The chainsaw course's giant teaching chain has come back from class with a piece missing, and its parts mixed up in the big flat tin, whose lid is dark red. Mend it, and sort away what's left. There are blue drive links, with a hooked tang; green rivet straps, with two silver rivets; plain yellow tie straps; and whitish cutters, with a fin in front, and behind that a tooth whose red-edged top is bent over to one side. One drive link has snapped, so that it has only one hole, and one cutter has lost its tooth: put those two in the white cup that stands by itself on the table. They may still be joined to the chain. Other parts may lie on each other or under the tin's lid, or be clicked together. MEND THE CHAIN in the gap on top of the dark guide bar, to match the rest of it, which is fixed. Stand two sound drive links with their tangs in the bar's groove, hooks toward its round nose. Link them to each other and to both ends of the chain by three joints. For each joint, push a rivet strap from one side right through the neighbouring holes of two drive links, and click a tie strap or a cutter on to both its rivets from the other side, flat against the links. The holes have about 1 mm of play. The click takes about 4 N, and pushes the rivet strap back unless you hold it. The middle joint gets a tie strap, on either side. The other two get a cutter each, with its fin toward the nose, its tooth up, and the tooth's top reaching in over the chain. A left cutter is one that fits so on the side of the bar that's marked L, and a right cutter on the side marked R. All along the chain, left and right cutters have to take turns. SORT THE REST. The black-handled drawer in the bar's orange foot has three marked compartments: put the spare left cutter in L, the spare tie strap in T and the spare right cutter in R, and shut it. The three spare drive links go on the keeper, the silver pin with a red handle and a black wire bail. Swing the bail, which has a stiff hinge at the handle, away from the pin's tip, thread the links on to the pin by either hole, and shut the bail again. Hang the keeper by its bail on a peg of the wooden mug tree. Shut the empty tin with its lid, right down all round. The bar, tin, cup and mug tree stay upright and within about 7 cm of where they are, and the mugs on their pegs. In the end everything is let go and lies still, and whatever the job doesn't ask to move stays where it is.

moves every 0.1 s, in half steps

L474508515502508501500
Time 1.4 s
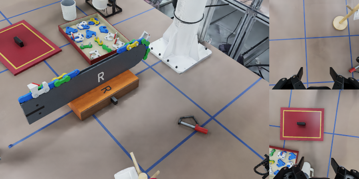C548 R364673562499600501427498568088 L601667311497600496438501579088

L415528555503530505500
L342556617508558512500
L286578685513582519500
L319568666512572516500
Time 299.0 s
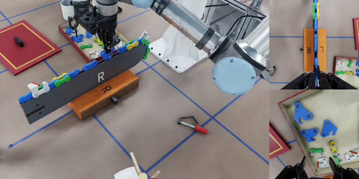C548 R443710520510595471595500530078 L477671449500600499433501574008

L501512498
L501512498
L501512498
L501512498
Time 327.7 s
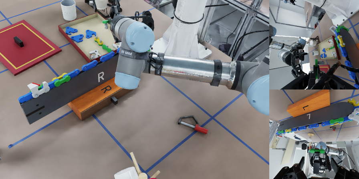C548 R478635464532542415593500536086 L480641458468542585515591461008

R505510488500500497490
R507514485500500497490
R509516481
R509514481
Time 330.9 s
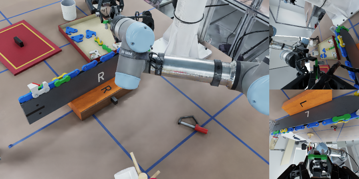C548 R481640455533541415593499536064 L480641458468542585515591461008

R500500500500500500460
R500500500500500500460
hold
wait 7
L499500502500500500514
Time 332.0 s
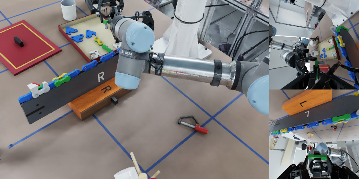C548 R481640455533541415593499536064 L480641458468542585515591461008

L499500502500500500511
L499500502500500500511
L499500502500500500511
hold
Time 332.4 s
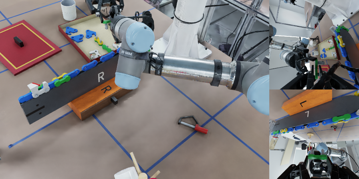C548 R481640455533541415593499536064 L480641458468542585516591461020

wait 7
L505496491
L507492482
L511488475
L512484468
L513484464
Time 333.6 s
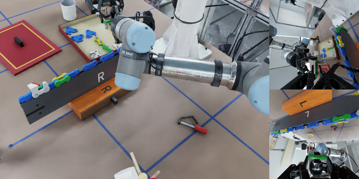C548 R481640455533541415593499536063 L481640456468542585516591461019

L513484464
R499508502507504485490 L511486472
R499514504515510473490 L508490478
R498522506521516460490 L506494487
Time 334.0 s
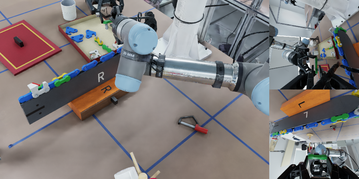C548 R481641456534542415594494534063 L482638453468542585516591461019

R496528505527520454490 L504496490
R496532505529522448490 L502498494
R495532506530524447490 L502498494
R495534506530524447490 L501498496
